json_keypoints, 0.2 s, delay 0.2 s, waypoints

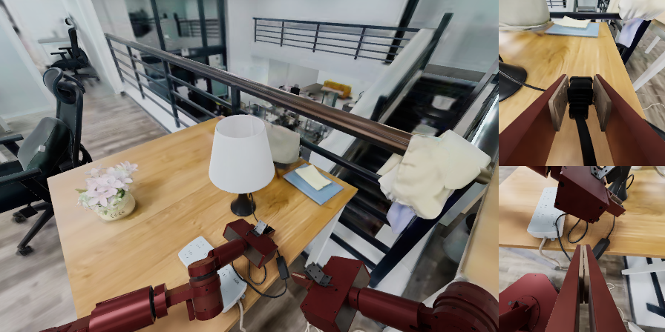R 525 -119 125, 50 55 -67, 74 -67 0, 0. L 696 -62 63, 65 -58 -49, -67 -75 0, 22. Base. Camera 311 0 647, 78 0 -63, 1 -100 1
{"right": {"points": [464.5, -185.5, 204.4, 517.1, -112.5, 124.5, 532.0, -125.9, 124.5]}, "left": {"points": [618.0, 8.0, 122.5, 681.6, -77.3, 63.1, 709.9, -45.7, 63.2]}, "base": [0.0, 0.0, 0.000]}

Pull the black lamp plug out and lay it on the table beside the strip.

{"right": {"points": [464.9, -185.2, 205.0, 517.6, -112.0, 125.2, 532.5, -125.4, 125.3]}, "left": {"points": [611.2, 12.7, 108.8, 682.2, -64.3, 49.3, 695.5, -49.4, 49.3]}}
